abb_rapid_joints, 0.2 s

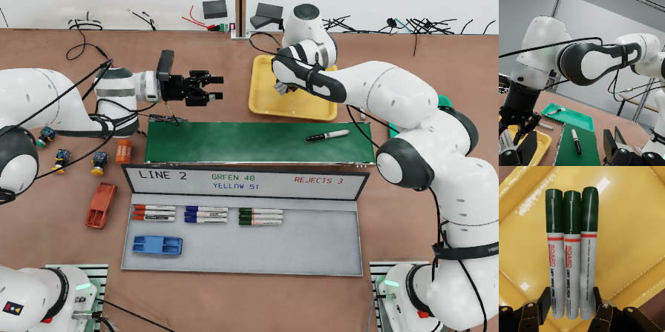R joints 25 54 3 -64 -2 121 78, 688 -158 85, 3 4 -100, -76 -65 -4, 50. L joints -18 29 -4 -111 -106 105 123, 552 54 271, 0 -100 0, -94 0 35, 76. Camera 7 3 1092, 34 -3 -94, -1 -100 3
T_ROB_R: MoveAbsJ [25.2,53.7,3.0,-64.2,-1.7,120.7,77.8], vmax, fine, tool0;
T_ROB_R: g_MoveTo 50.2;
T_ROB_L: MoveAbsJ [-18.2,29.0,-3.6,-110.9,-105.9,104.7,122.7], vmax, fine, tool0;
T_ROB_L: g_MoveTo 75.7;

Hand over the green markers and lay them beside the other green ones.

T_ROB_R: MoveAbsJ [25.1,42.4,4.1,-77.0,5.6,123.7,88.1], vmax, fine, tool0;
T_ROB_R: g_MoveTo 10.2;
T_ROB_L: g_MoveTo 76.1;
